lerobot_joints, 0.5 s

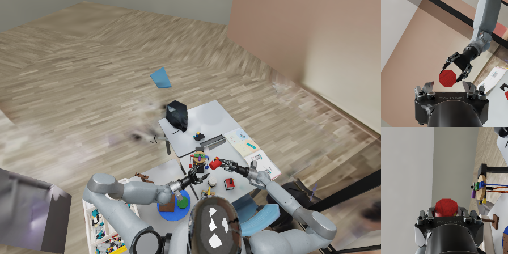R joints -19 27 -36 89 130 -41 -46, 480 -97 317, 26 95 17, 12 14 -98, 55. L joints 151 37 -75 -118 -5 -12 -49, 428 -27 312, 53 -84 11, -42 -38 -83, 73. Camera -56 63 1292, 64 2 -77, 5 -100 1
{"right_j1.pos": -18.7, "right_j2.pos": 27.5, "right_j3.pos": -36.0, "right_j4.pos": 88.6, "right_j5.pos": 130.3, "right_j6.pos": -40.7, "right_j7.pos": -45.7, "right_grip.pos": 54, "left_j1.pos": 151.4, "left_j2.pos": 36.8, "left_j3.pos": -75.3, "left_j4.pos": -118.1, "left_j5.pos": -5.2, "left_j6.pos": -11.7, "left_j7.pos": -48.7, "left_grip.pos": 73}

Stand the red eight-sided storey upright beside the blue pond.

{"right_j1.pos": -18.6, "right_j2.pos": 27.4, "right_j3.pos": -36.0, "right_j4.pos": 88.7, "right_j5.pos": 130.3, "right_j6.pos": -40.7, "right_j7.pos": -45.7, "right_grip.pos": 14, "left_j1.pos": 150.4, "left_j2.pos": 40.8, "left_j3.pos": -76.4, "left_j4.pos": -116.9, "left_j5.pos": -9.2, "left_j6.pos": -10.6, "left_j7.pos": -47.8, "left_grip.pos": 74}
